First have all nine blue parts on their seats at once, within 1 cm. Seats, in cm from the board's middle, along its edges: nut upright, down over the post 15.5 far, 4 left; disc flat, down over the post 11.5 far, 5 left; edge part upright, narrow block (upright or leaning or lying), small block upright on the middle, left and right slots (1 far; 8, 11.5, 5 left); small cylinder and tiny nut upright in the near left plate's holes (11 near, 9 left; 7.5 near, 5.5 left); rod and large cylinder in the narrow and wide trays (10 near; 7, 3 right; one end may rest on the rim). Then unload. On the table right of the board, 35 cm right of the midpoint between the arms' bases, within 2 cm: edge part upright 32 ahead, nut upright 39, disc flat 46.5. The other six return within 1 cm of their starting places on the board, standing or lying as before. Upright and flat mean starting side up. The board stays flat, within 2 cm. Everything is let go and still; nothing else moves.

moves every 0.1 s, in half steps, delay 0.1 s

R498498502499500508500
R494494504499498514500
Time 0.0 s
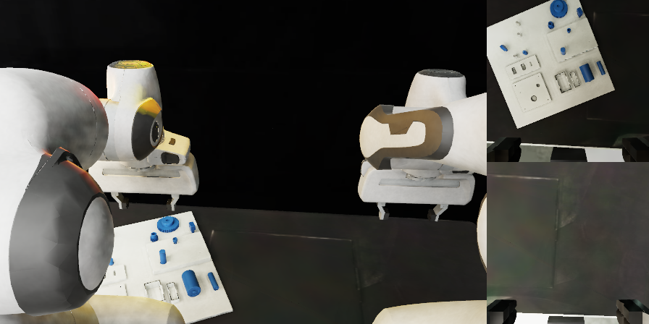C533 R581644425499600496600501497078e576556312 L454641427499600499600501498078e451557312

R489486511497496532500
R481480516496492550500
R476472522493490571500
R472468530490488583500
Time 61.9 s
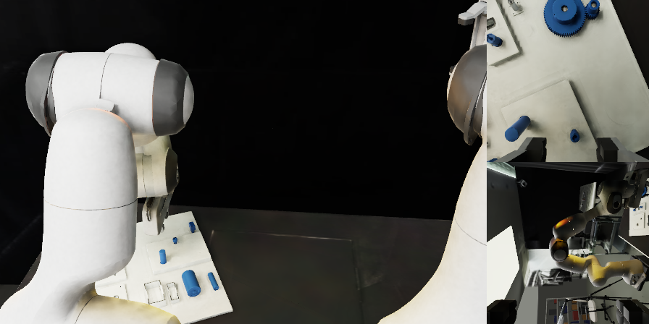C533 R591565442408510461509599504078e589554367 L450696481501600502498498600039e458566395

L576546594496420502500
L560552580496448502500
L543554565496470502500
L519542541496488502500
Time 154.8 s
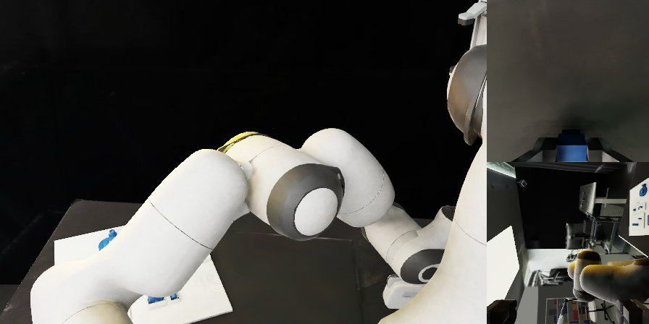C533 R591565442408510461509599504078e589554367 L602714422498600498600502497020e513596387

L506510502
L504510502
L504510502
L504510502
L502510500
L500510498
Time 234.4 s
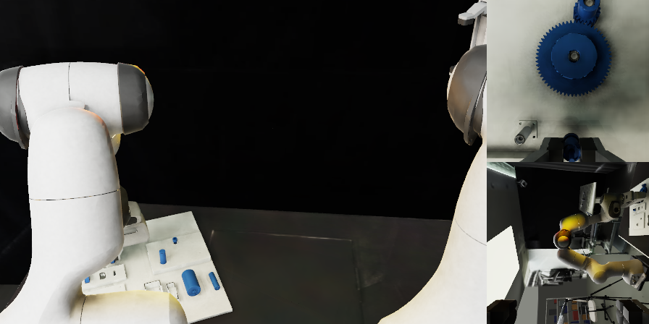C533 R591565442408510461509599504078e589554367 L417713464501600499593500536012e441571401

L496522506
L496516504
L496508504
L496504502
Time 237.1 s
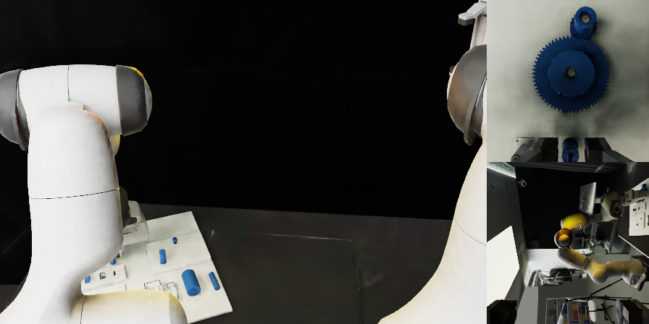C533 R591565442408510461509599504078e589554367 L416713467499600502594500534021e440572401

L479422441
L460450405496496498500
L444476380496498496500
L447502386
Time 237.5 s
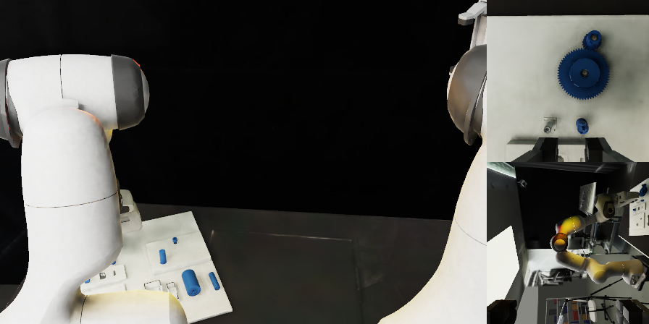C533 R591565442408510461509599504078e589554367 L412704463499600502593500536021e440566394

L452516403
L475512436
L495504464
L507498483
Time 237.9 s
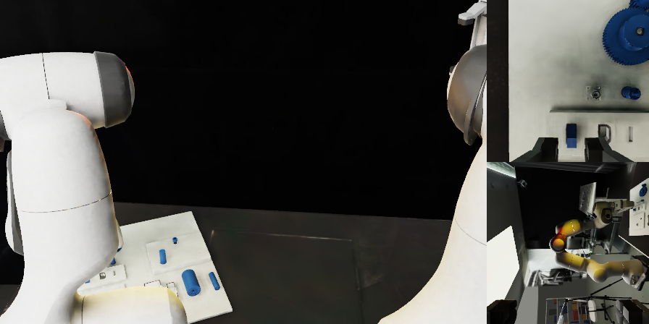C533 R591565442408510461509599504078e589554367 L404706450499600500593501536021e437564390

L509494491
L509494491
L507494489
L505494490
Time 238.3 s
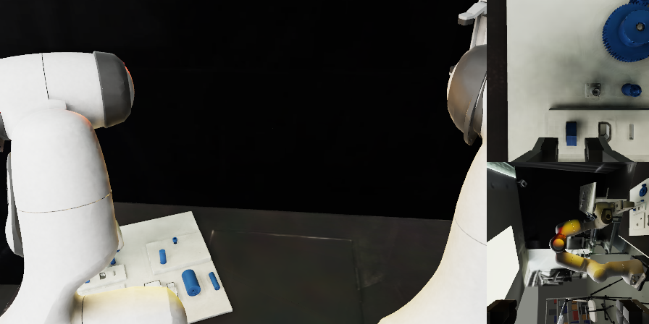C533 R591565442408510461509599504078e589554367 L404706450499600500594501535021e437564390

L503494490
L501492492
L500492496
L500494498
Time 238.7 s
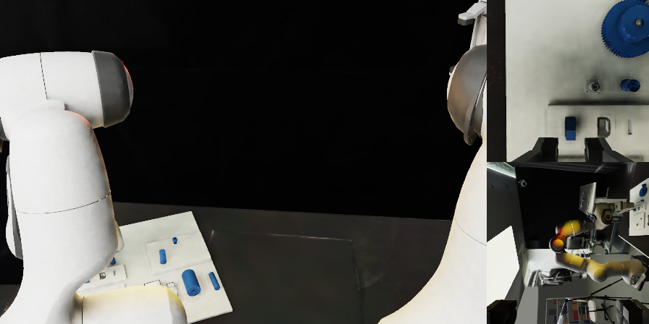C533 R591565442408510461509599504078e589554367 L405706449501600500594499535021e437564390

hold
hold
hold
hold
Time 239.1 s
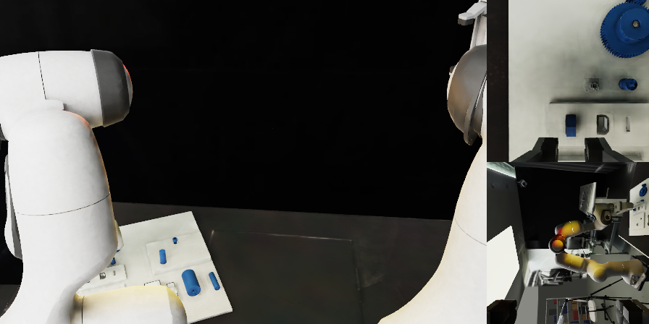C533 R591565442408510461509599504078e589554367 L405705448501600501594499535021e437563389

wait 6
L500514502498498500510
L500526502498496500510
L500538502498496500506
L500546504498494500500
L496546506
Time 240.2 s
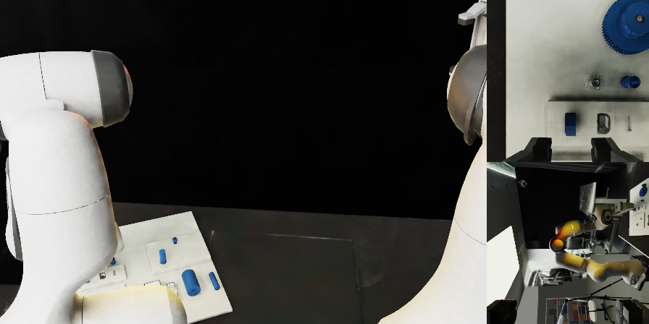C533 R591565442408510461509599504078e589554367 L405707447501600500593499537031e436564390

L495544510
L493538513502496502500
L491532515
L491522515
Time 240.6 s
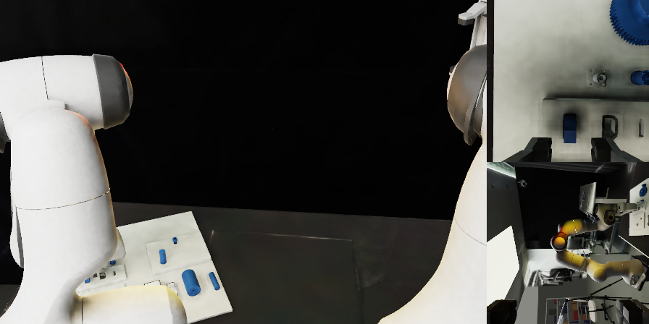C533 R591565442408510461509599504078e589554367 L406712447501600499592499538031e435566393

L491516515
L491512515
L493510515
L493510515
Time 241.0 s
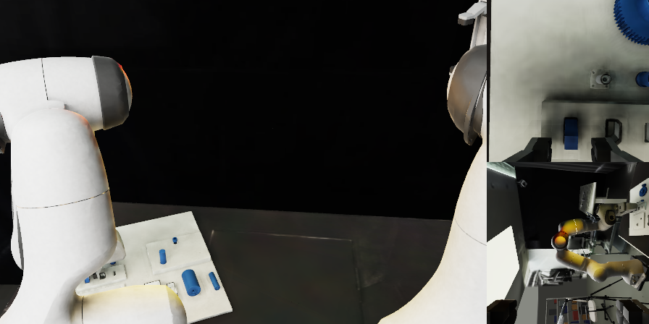C533 R591565442408510461509599504078e589554367 L406713447501600500592499538031e435567394

L495510512
L497510508
L498506504
hold
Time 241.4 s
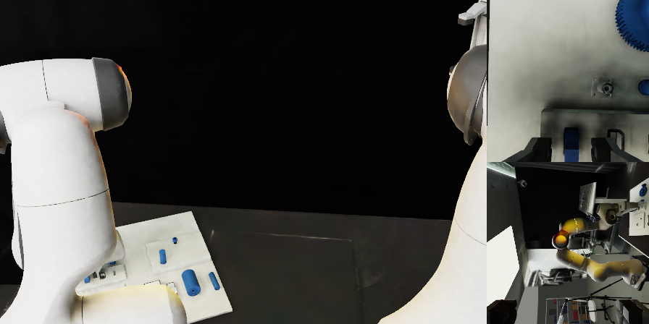C533 R591565442408510461509599504078e589554367 L405714448501600500592499538031e434568395

hold
hold
L500496500
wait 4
L502496498
hold
L502496498500498500492
L502496498500498500492
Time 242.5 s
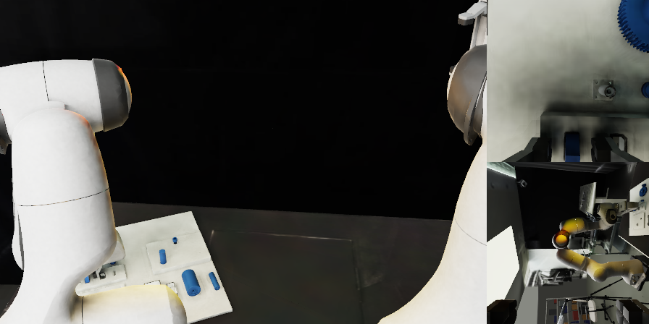C533 R591565442408510461509599504078e589554367 L405714449501600500592499539027e434569396

L502496498500498500485
L502496498500498500488
L502496498500500500490
L502500494498500500493
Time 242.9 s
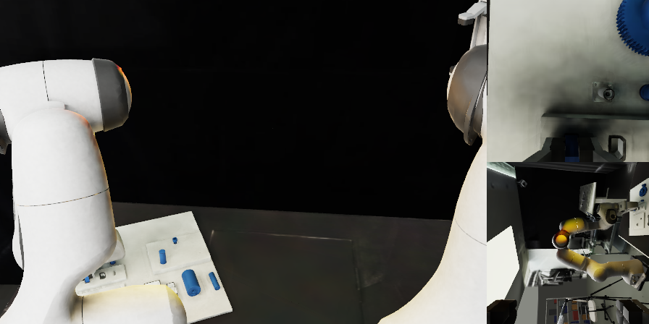C533 R591565442408510461509599504078e589554367 L405714449500600501592499539009e434569396

L502500494498500500495
L502500494498500500495
L504496494
L503492492
L503484492
L503478492
L502470494
L502462496
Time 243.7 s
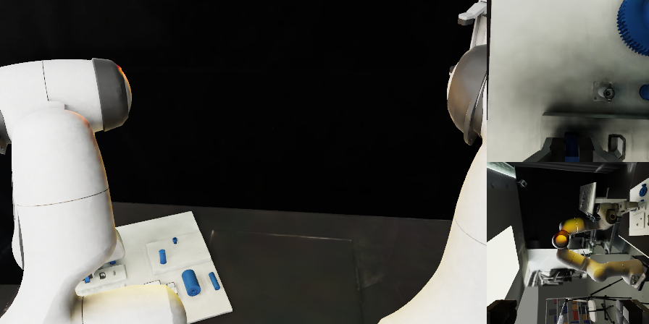C533 R591565442408510461509599504078e589554367 L405714449501600501592499539009e434569395

L502464496
L502468496
L502474498
L502480498
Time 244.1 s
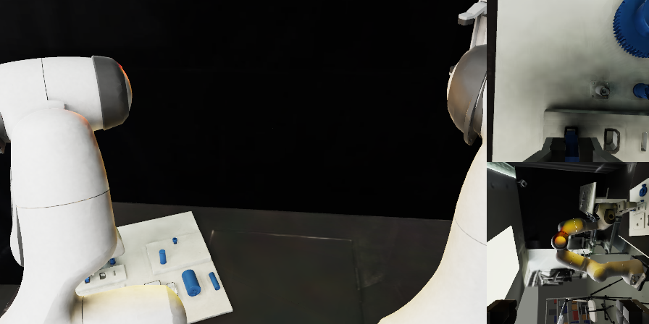C533 R591565442408510461509599504078e589554367 L405711449501600501592499540009e435567394

L500488498
L500494498
hold
hold
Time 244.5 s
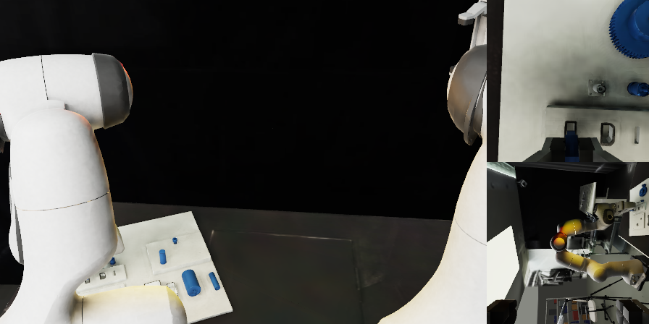C533 R591565442408510461509599504078e589554367 L405709448501600501592499540009e436566392

hold
hold
hold
hold
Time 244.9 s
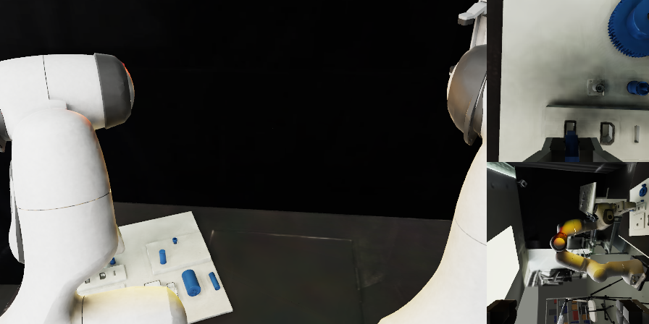C533 R591565442408510461509599504078e589554367 L405709448500600500592500539009e436566392

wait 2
L495488514500498500491
L490476527500494500491
L476472558500488500491
L467472587502484500491
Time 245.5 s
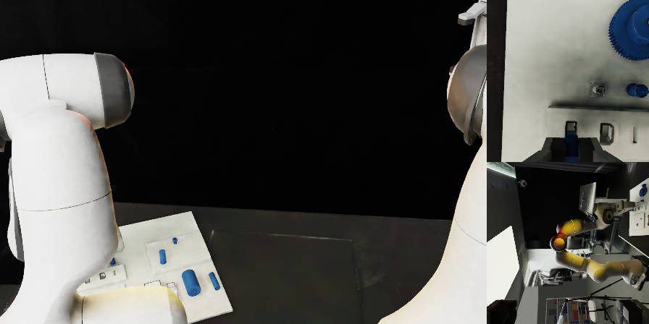C533 R591565442408510461509599504078e589554367 L404708450500600500591500541009e436565392

L462490601502484500491
L460510605502484500491
L465536589500488500491
L472558572498492500491
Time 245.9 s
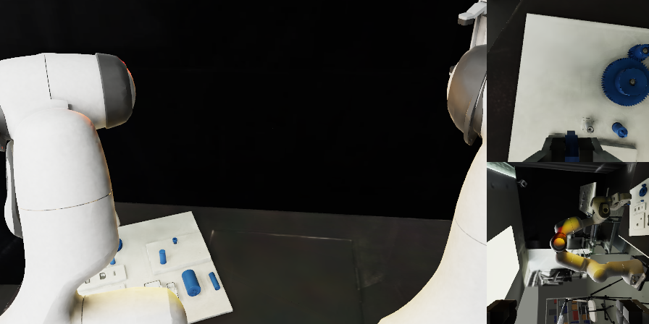C533 R591565442408510461509599504078e589554367 L400701462501600502588499548009e437566393

L480564550
L489558533
L494550523
L495540518
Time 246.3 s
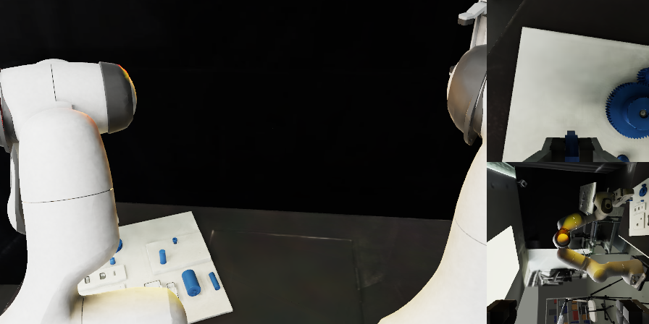C533 R591565442408510461509599504078e589554367 L397707467500600500587500550009e435571398

L497536518
L497536518
L497536518
L497538518
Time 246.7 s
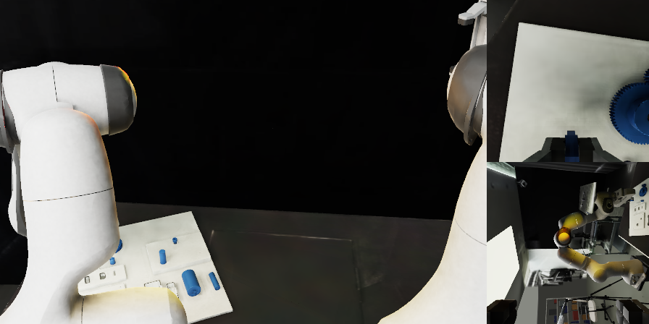C533 R591565442408510461509599504078e589554367 L397709467500600499587500550009e435572400

L497538518
L498536520
L498536520
L498534520
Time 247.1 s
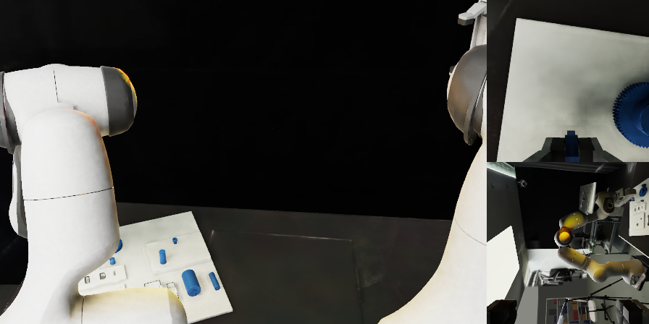C533 R591565442408510461509599504078e589554367 L397710467500600499587501549009e434573401

L500534520
L500532520
L500530520
L500528520
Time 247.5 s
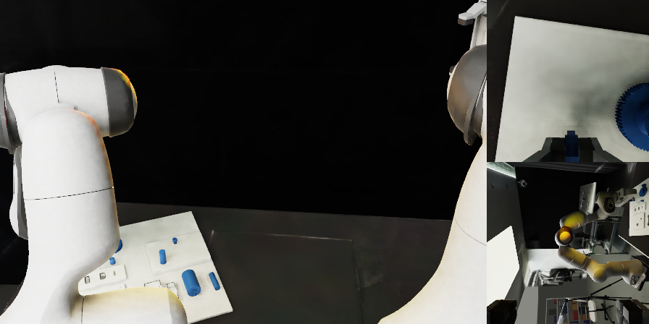C533 R591565442408510461509599504078e589554367 L397711467500600498587501549009e434574402

L500528520
L499526516
L499520510
L496510506
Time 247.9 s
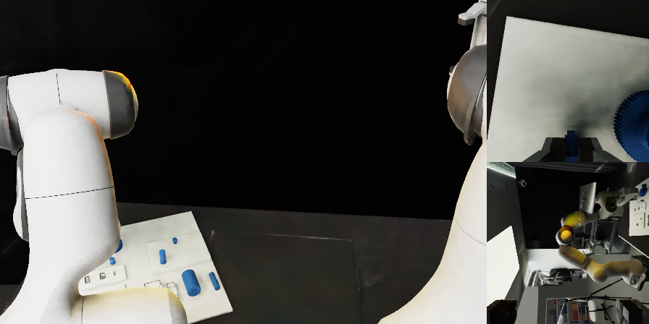C533 R591565442408510461509599504078e589554367 L397714469500600500586500551009e434576403

L496504500
L498504498
L498504496
L498504496
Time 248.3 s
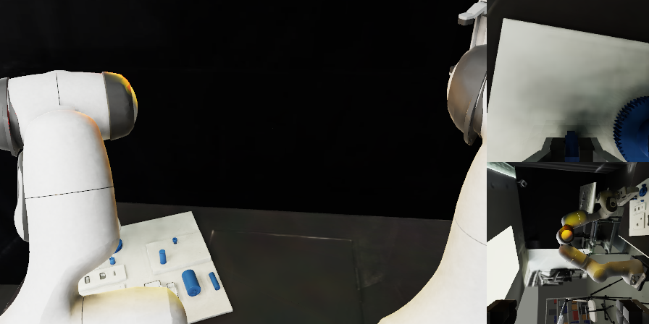C533 R591565442408510461509599504078e589554367 L397714470500600501586499551009e433576404

L498504496
L498504496
L498504496
L498504496
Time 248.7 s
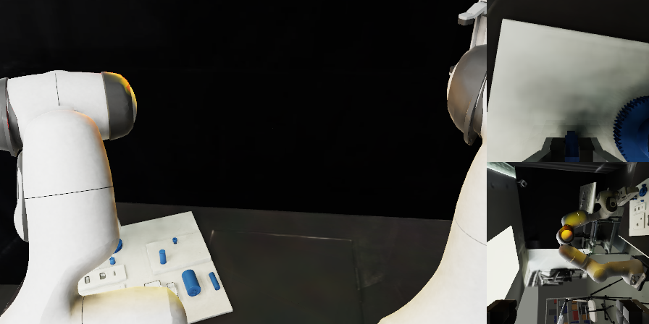C533 R591565442408510461509599504078e589554367 L397714470501600501586499551009e433576404

L498504496
L498504496
L498504496500500500540
L498502496500500500540
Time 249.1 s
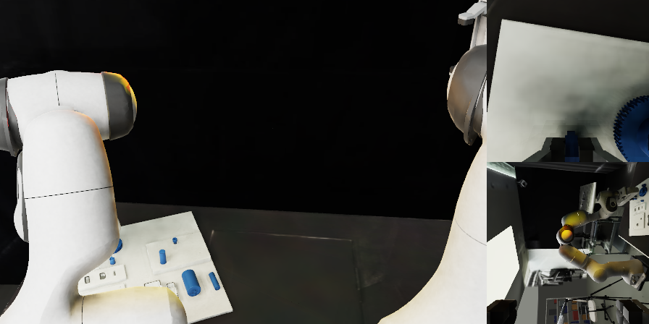C533 R591565442408510461509599504078e589554367 L397714470501600501586499550012e433577404

L500502496500500500535
L502494502500500502513
L505486508
L505482508
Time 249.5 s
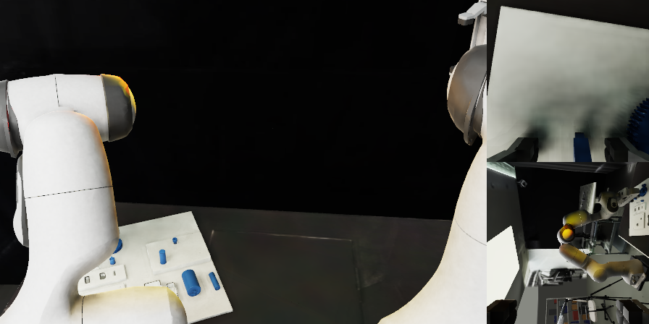C533 R591565442408510461509599504078e589554367 L396717468500600500586500550050e432578405

L504484506
L506486502
L506488498
L506486496
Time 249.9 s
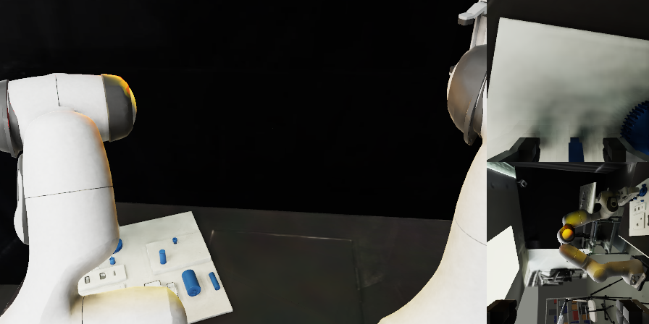C533 R591565442408510461509599504078e589554367 L396716470500600501587499550049e433578405

L504486494
L508464493
L510442493
L529408506496508498500
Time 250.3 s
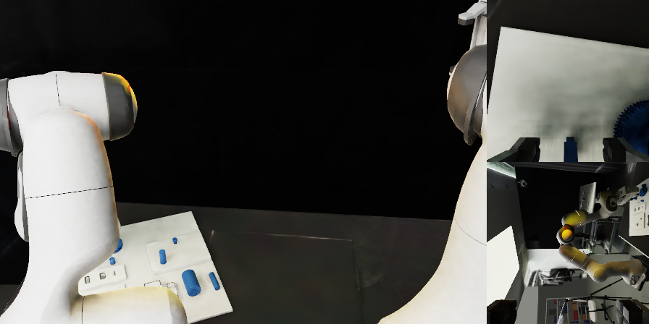C533 R591565442408510461509599504078e589554367 L397713471500600502587499549049e434576404

L546380519496514500500
L567418533496522500500
L580468542496526502500
L562526529494518502500
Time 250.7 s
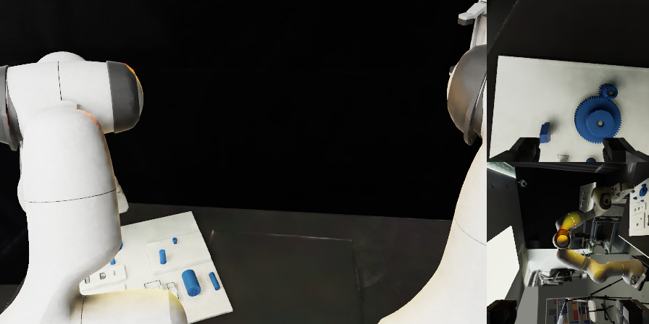C533 R591565442408510461509599504078e589554367 L404699477501600503591497542049e438570398

L542568519494512502500
L513566509494504502500
L491552509
L485534509
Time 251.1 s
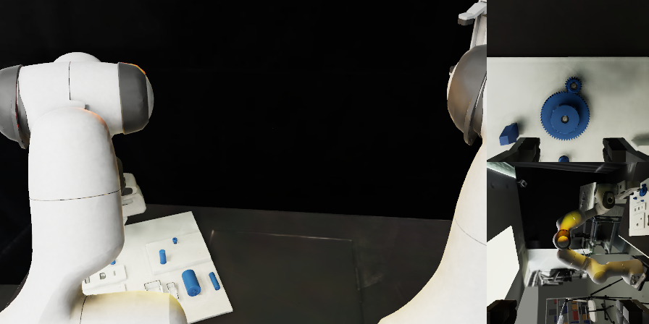C533 R591565442408510461509599504078e589554367 L413703479502600501594498535049e441571400

L485520511
L487514509
L487514507
L486514505
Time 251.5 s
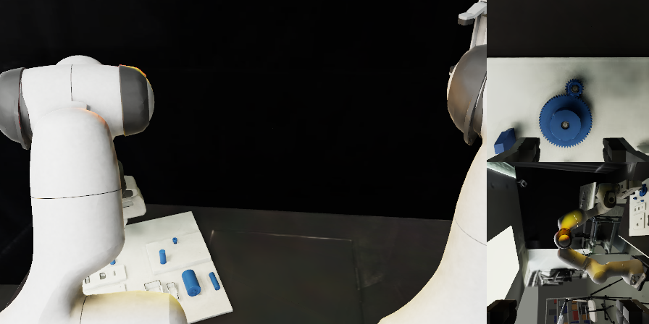C533 R591565442408510461509599504078e589554367 L412704480502600501594498535049e441572402

L490514503
L494510502
L500504502
hold
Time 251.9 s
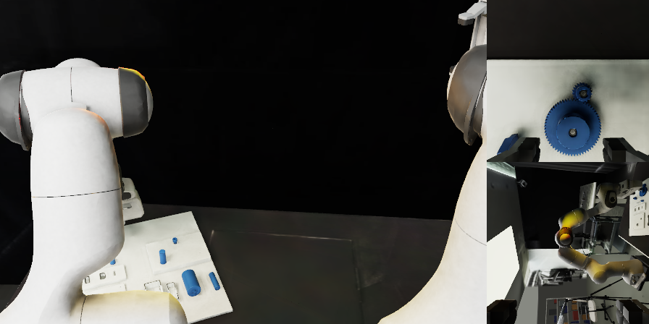C533 R591565442408510461509599504078e589554367 L410707480500600500593500536049e440574403

L504496502
L502496500
L502496498
L500496496
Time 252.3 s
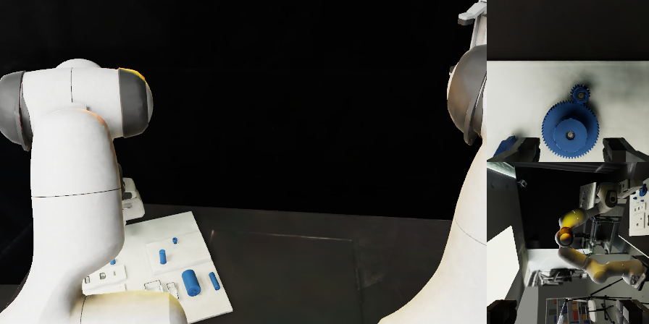C533 R591565442408510461509599504078e589554367 L411707480501600500593499536049e440574403

L500496496
L502496496
L502496496
L502496498
L502506498
L502516496
L502524496
L502534496
L500538498
L500540498
L500534500
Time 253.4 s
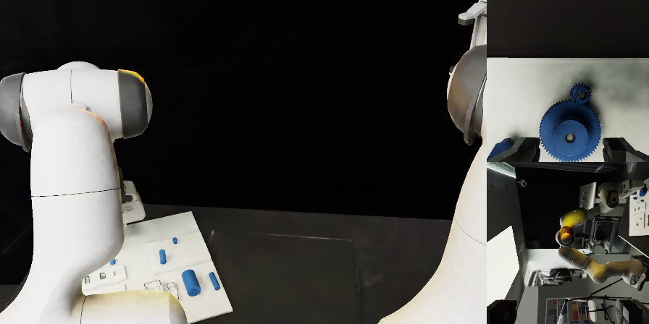C533 R591565442408510461509599504078e589554367 L411709480501600500593499536049e439575404

L498528502
L498520504
L498514504
L498512506
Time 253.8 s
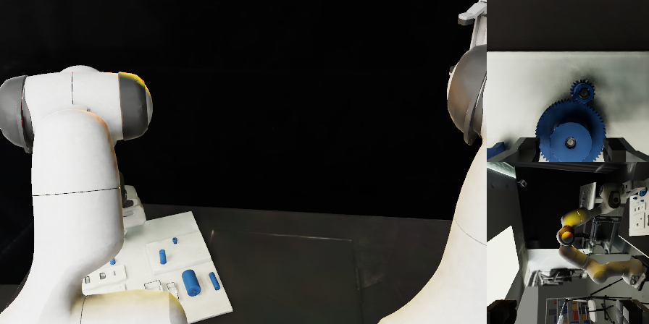C533 R591565442408510461509599504078e589554367 L411712479501600500593500536049e439577406

L498510506
L498510506
L498508506
L498506504
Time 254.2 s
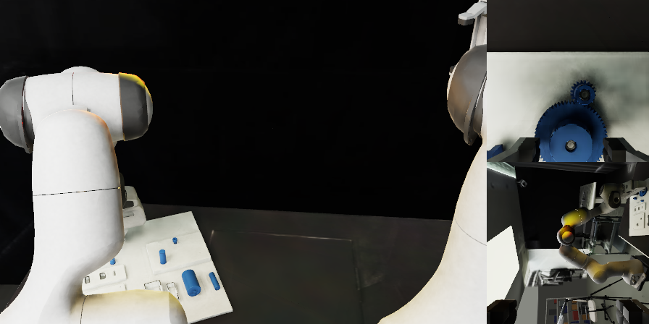C533 R591565442408510461509599504078e589554367 L411713480500600500593500536049e439577406

L498504502
L500500502
hold
hold
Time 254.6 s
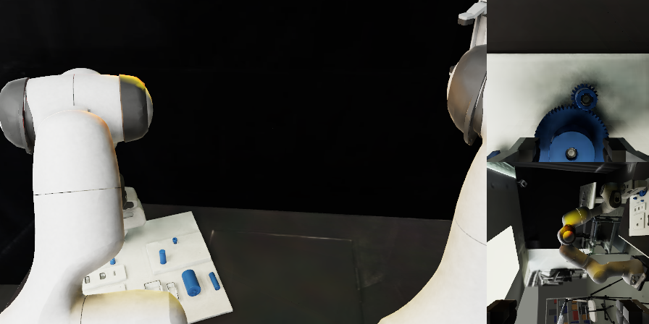C533 R591565442408510461509599504078e589554367 L411714480500600500593500536049e439578407

hold
hold
hold
hold
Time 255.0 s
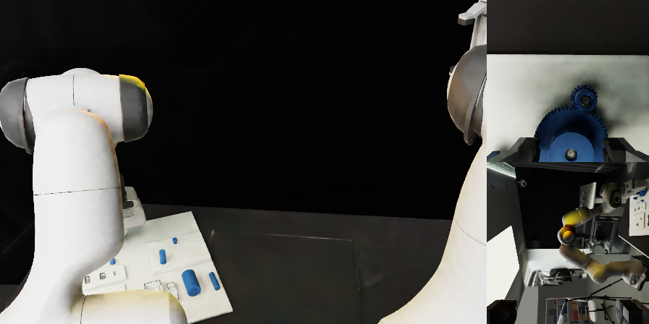C533 R591565442408510461509599504078e589554367 L411714480501600500593499537049e439578407

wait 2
L500498498500502500492
L500498498500502500492
L500498498500502500484
L502498498500500500484
L502498498500500500484
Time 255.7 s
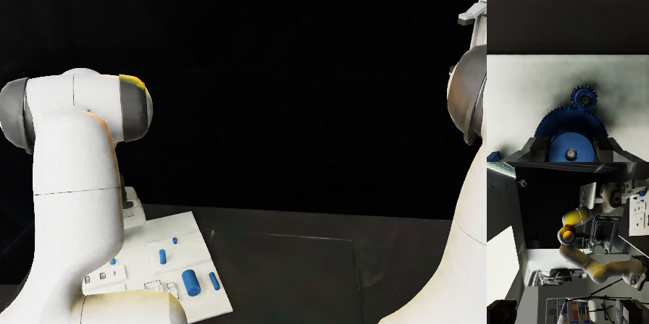C533 R591565442408510461509599504078e589554367 L411714480501600500593499536033e439578407

L502498498500500500484
L502498498500500500492
L502498498500500500492
L502492496500500500492
